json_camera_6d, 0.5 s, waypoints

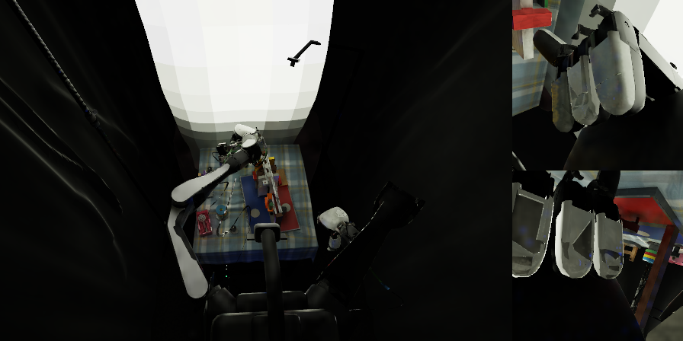R 280 255 1157, -45 60 66, 21 79 -58, 87, tips 37 132 72, 41 18 87, 26 79 3, 39 82 -12, 57 74 -22. L -55 -75 1239, 5 59 81, -13 -80 59, 36, tips 23 -103 81, 24 -46 86, 19 -76 14, 35 -76 4, 52 -75 -7. Camera 1162, 1 -52 -85
{"right": {"position": [0.280, 0.255, 1.157], "rotation": [0.867, 0.119, 0.484, 0.215, 0.788, -0.577], "gripper": 0.087, "thumb": [0.037, 0.132, 0.072], "index": [0.041, 0.018, 0.087], "middle": [0.026, 0.079, 0.003], "ring": [0.039, 0.082, -0.012], "little": [0.057, 0.074, -0.022]}, "left": {"position": [-0.055, -0.075, 1.239], "rotation": [-0.990, 0.134, -0.035, -0.129, -0.799, 0.587], "gripper": 0.036, "thumb": [0.023, -0.103, 0.081], "index": [0.024, -0.046, 0.086], "middle": [0.019, -0.076, 0.014], "ring": [0.035, -0.076, 0.004], "little": [0.052, -0.075, -0.007]}}

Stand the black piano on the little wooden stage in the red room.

{"right": {"position": [0.280, 0.255, 1.157], "rotation": [0.867, 0.119, 0.484, 0.214, 0.788, -0.578], "gripper": 0.092, "thumb": [0.037, 0.132, 0.072], "index": [0.041, 0.018, 0.087], "middle": [0.026, 0.079, 0.003], "ring": [0.039, 0.082, -0.012], "little": [0.057, 0.074, -0.022]}, "left": {"position": [-0.065, -0.089, 1.242], "rotation": [-0.984, 0.144, -0.102, -0.177, -0.790, 0.587], "gripper": 0.044, "thumb": [0.023, -0.103, 0.081], "index": [0.024, -0.046, 0.086], "middle": [0.019, -0.076, 0.014], "ring": [0.035, -0.076, 0.004], "little": [0.052, -0.075, -0.007]}}
